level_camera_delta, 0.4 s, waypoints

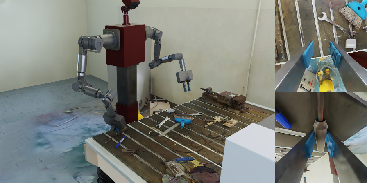R -126 851 1520, 22 90 37, -85 -1 53, 23. L 427 714 1996, 19 92 -35, -87 -1 -50, 33. Base. Camera 873, 0 34 94, 100 0 0

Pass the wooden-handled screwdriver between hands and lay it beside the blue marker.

R501500500500500500523 L558499559503475500499 B500500500
